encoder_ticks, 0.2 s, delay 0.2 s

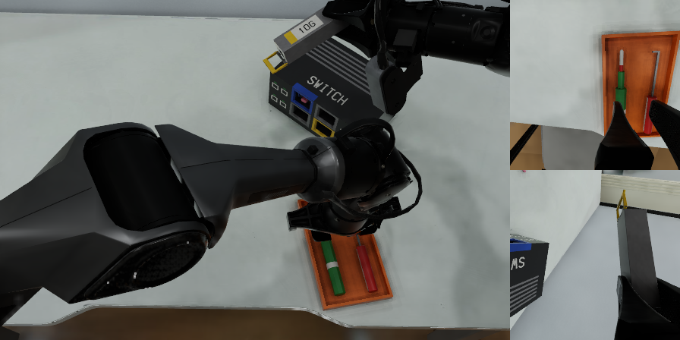R joints 3 119 -64 -72 -54 -62, 463 -110 266, 50 81 -32, 3 35 94, 24. L joints -62 148 -109 10 53 -76, 250 -120 75, 8 0 -100, 15 -99 1, 34. Camera 1 0 707, 48 -1 -88, 0 -100 1
2087,3405,1319,1232,1438,1340,24,1344,3737,805,2161,2651,1179,34

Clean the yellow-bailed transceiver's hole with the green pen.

2087,3405,1319,1232,1438,1340,0,1342,3762,797,2166,2642,1161,34
